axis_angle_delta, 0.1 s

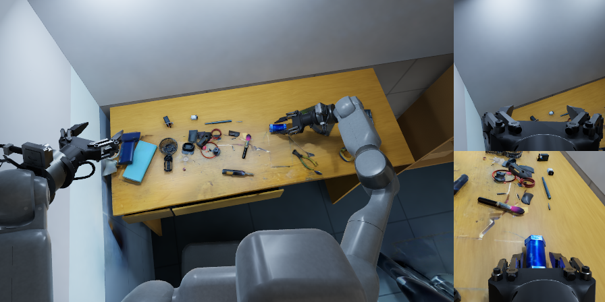R 661 -196 18, 11 75 -65, 99 -1 17, 46. L 412 328 534, 79 -22 -58, -27 -96 -1, 89. Camera 40 56 1222, 40 -3 -92, -5 -100 1

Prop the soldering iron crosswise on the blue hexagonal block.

right position: -0.1 0.2 -0.1; rotation: -0.54 0.60 0.59 0.3; gripper: 4.7
